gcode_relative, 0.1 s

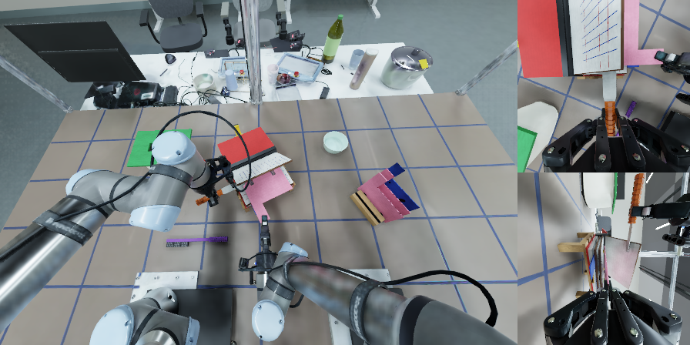R 302 -26 133, 100 2 -5, 5 2 100, 3. L 378 149 206, 0 0 -100, -91 -41 0, 21. Camera 181 -34 810, 42 3 -91, -2 -100 -5

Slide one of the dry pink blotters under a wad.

T1 G91 G1 X1.0 Y0.4 Z-0.9 A0.0 B0.0 C0.0 S0.0
T2 G91 G1 X0.0 Y0.0 Z0.0 A0.0 B0.0 C0.0 S0.0
